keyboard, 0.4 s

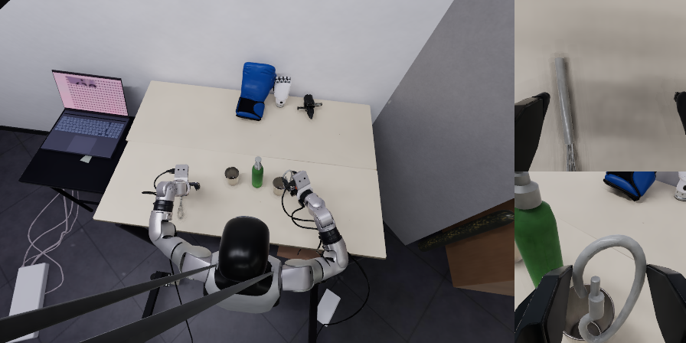R 141 887 455, -47 31 83, 86 -6 51, 46. L -272 997 460, -2 87 49, 100 0 4, 81. Camera 1053, 2 88 47, 100 -2 0

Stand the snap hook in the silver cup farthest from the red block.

R> a12 r7 w5 i4 q1 j1 x44 L> a20 f1 s1 k3 q2
